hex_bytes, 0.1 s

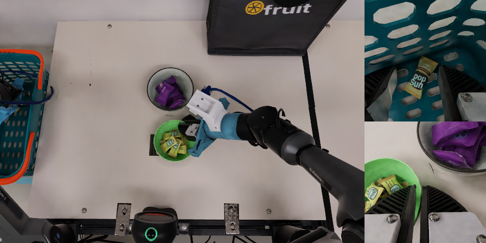R 2 653 177, -64 74 22, 49 17 85, 6. L -595 827 292, -50 85 15, 31 1 95, 51. Camera 847, -1 96 27, 100 1 0

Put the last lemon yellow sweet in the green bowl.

800800800800800800FFF800800800800800800753
